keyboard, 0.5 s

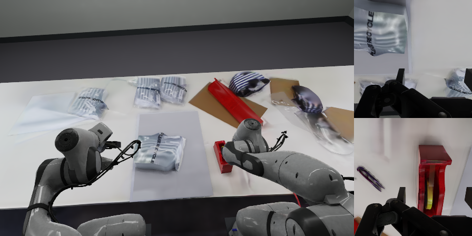R 290 944 497, -1 99 12, -99 0 -15, 89. L -355 739 441, -6 89 46, -100 -3 -6, 89. Camera 1123, -2 77 64, 100 3 0

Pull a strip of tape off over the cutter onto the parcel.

R> a2 f12 w2
